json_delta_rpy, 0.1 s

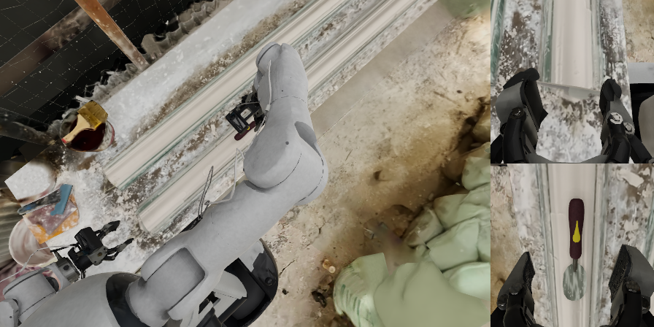R 214 -611 138, 0 41 -91, 100 -1 0, 84. L 206 -50 122, 0 -81 -59, -100 0 0, 60. Camera 31 -435 859, 11 -9 -99, -67 -75 0

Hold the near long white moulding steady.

{"right": {"position": {"x": 0.1, "y": -0.2, "z": -0.3}}, "left": {"position": {"x": -0.2, "y": 0.2, "z": -1.9}, "rotation": {"roll": 0.2, "pitch": 0.1, "yaw": 0.0}}}
